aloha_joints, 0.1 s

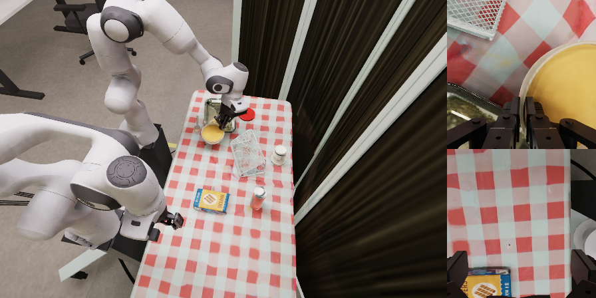R joints -1 -40 0 -153 -1 113 46, 333 -256 301, -1 -2 -100, -100 2 1, 85. L joints 8 4 3 -141 -12 132 21, 415 308 105, -19 -20 -96, -67 -68 28, 5. Camera 554 -424 1023, -10 54 -83, 98 19 0
[0.145, 0.078, 0.060, -2.465, -0.215, 2.298, 0.359, 0.06, -0.015, -0.692, 0.005, -2.667, -0.016, 1.965, 0.801, 1.00]

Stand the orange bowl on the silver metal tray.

[0.212, 0.129, 0.121, -2.392, -0.182, 2.257, 0.464, 0.00, -0.015, -0.692, 0.005, -2.667, -0.016, 1.965, 0.801, 1.00]
